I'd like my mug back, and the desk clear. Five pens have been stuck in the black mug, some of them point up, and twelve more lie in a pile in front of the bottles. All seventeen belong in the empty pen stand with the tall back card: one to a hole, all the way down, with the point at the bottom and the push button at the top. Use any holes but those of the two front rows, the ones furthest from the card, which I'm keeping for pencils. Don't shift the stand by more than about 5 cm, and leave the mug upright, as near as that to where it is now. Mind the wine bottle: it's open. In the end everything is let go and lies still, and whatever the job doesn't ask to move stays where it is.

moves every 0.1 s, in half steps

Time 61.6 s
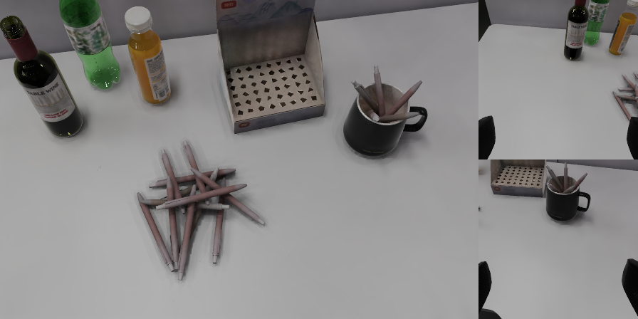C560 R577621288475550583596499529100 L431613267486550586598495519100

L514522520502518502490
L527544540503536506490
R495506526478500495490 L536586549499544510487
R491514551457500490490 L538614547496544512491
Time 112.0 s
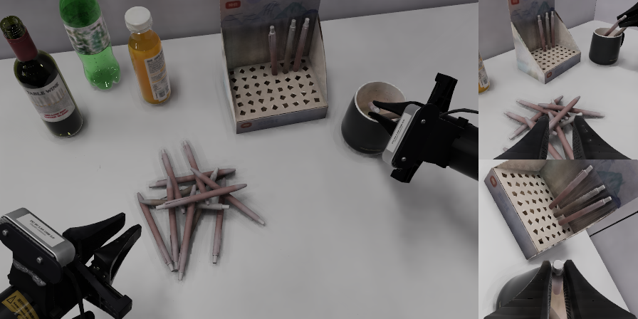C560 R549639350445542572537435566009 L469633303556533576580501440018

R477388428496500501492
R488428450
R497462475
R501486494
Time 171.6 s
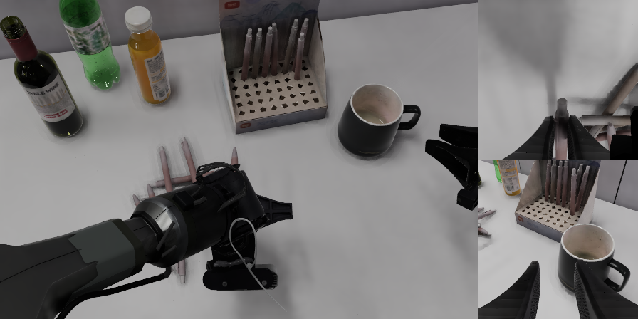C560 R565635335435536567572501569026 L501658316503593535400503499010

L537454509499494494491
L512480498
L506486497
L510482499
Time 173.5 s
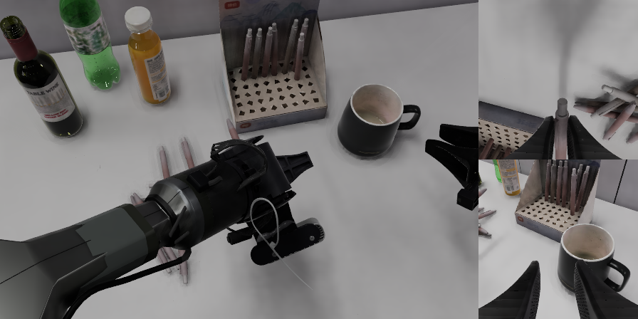C560 R565635335435536567572501569026 L507649324505589545411524462010

L528470576522406440491
L530470577523408434491
L532470577521410432491
L530468577522414426491
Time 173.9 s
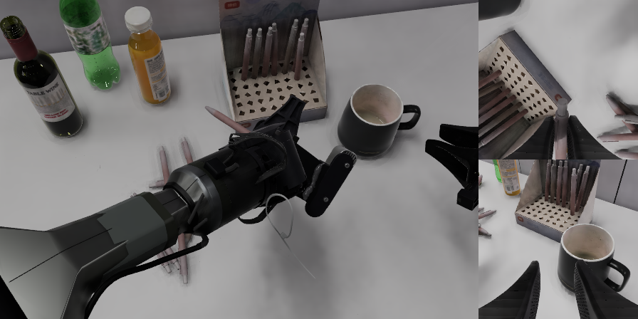C560 R565635335435536567572501569026 L512643336506580560455556430010

L530468577520418424491
L530468577521422418491
L530468579519424416491
L528468580520426412491
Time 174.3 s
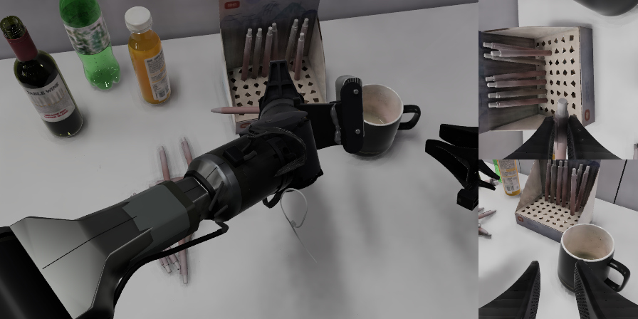C560 R565635335435536567572501569026 L518636348508568573516571431010

L526466580518430410491
L524470582518434406491
L523474584519438404491
L519482587517442401491
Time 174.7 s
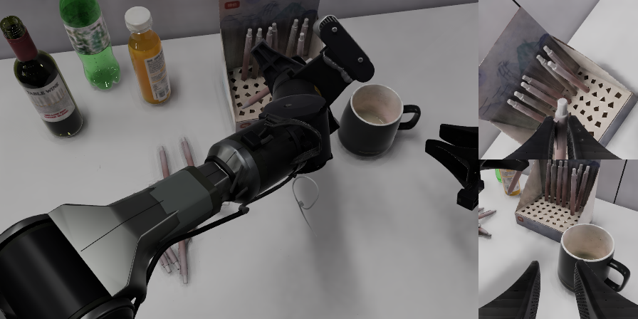C560 R565635335435536567572501569026 L522630361509555583573554457010

L515490589517444401491
L508506592514450407491
L502518593511456413491
L499528587508474442491
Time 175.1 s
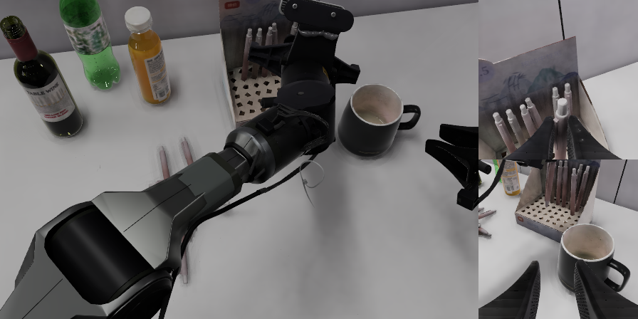C560 R565635335435536567572501569026 L524630374508543590598511486010

L495532582506488471491
L496526564503498492491
L496522548
L499516526
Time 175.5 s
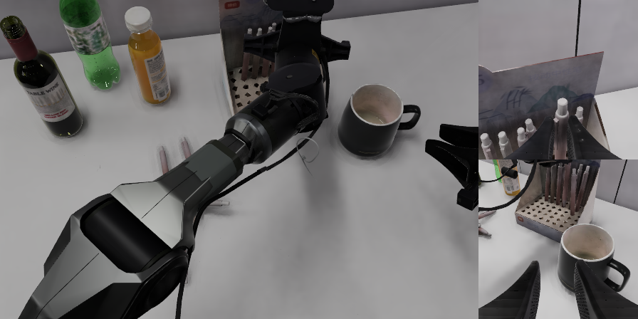C560 R565635335435536567572501569026 L523634384507540591599503490010

L502512512
L501510506
L499510506
L499512506
L499510506
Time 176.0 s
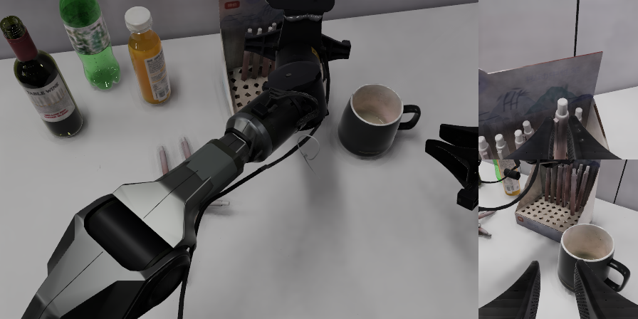C560 R565635335435536567572501569026 L523634385508541591599503490010

L499508506
L497504506
hold
hold
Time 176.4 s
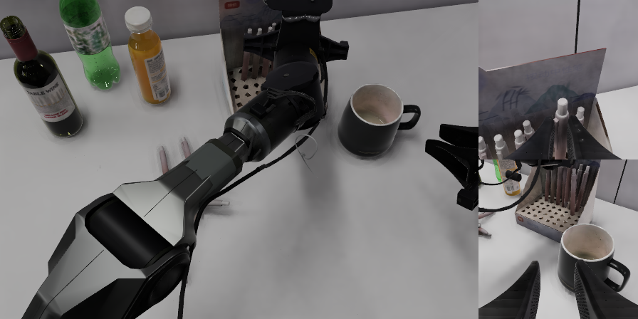C560 R565635335435536567572501569026 L523635386508541591599503490010

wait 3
L504502499
L506504499
L504508499
L504512497
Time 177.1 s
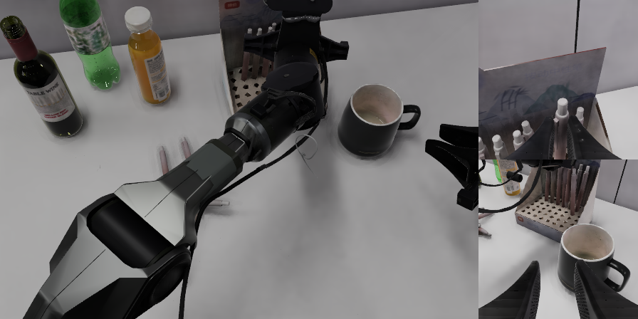C560 R565635335435536567572501569026 L523636386508541591599503490010

L504512497
L504516497
L505520495
L503522494
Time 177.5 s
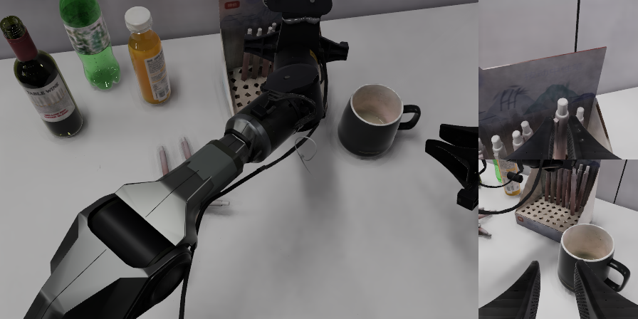C560 R565635335435536567572501569026 L523636386508540591599503490010

L503524494
L503524494
L503518494
L503516494
